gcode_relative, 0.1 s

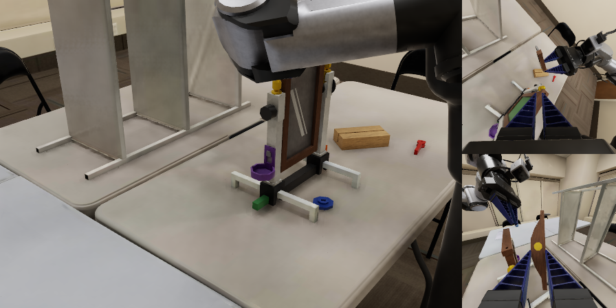R 436 -147 349, 43 90 -3, 90 -44 -2, 30. L 413 -42 393, 14 -73 -66, -69 -55 46, 13. Camera -206 912 640, 58 -68 -45, -76 -65 0

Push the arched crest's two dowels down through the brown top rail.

T1 G91 G1 X0.0 Y0.0 Z0.0 A0.0 B0.0 C0.0 S0.0
T2 G91 G1 X2.2 Y-8.0 Z0.6 A0.3 B1.6 C3.1 S13.3
